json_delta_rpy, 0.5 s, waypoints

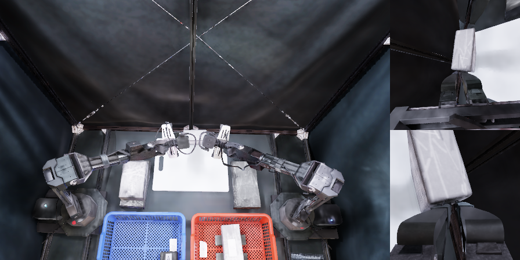R 329 -84 164, 61 52 -60, 78 -25 58, 0. L 326 44 167, 61 -52 -60, -77 -22 -60, 0. Camera -211 -1 1255, 46 -2 -89, 1 -100 3

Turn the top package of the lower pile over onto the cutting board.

{"right": {"position": {"x": -77.4, "y": 27.6, "z": -11.2}, "rotation": {"roll": -0.4, "pitch": 5.5, "yaw": 6.2}}, "left": {"position": {"x": -78.1, "y": 2.8, "z": -17.7}, "rotation": {"roll": 0.6, "pitch": 7.0, "yaw": -4.8}, "grip": 0.01}}
